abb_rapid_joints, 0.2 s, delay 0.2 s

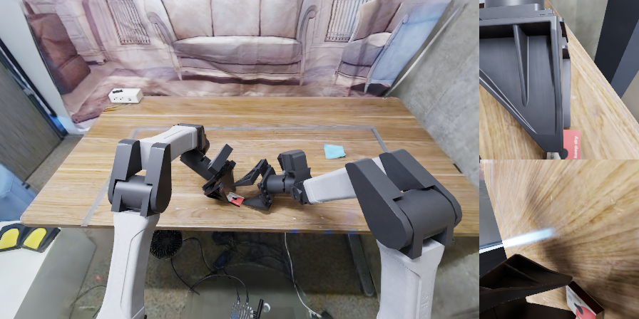R joints 19 120 61 20 -40 68, 387 34 46, 35 80 -48, -28 -40 -87, 74. L joints -9 142 114 -79 53 113, 405 74 17, -30 -76 -58, -92 39 -3, 50. Camera -14 25 626, 69 2 -73, 2 -100 -1
T_ROB_R: MoveAbsJ [19.5,120.1,61.4,19.7,-39.7,68.2], vmax, fine, tool0;
T_ROB_R: g_MoveTo 73.9;
T_ROB_L: MoveAbsJ [-9.1,141.9,113.6,-78.9,52.9,113.4], vmax, fine, tool0;
T_ROB_L: g_MoveTo 49.8;

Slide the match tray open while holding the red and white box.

T_ROB_R: g_MoveTo 74.0;
T_ROB_L: MoveAbsJ [-8.3,143.7,114.8,-80.3,54.9,112.0], vmax, fine, tool0;
T_ROB_L: g_MoveTo 49.6;
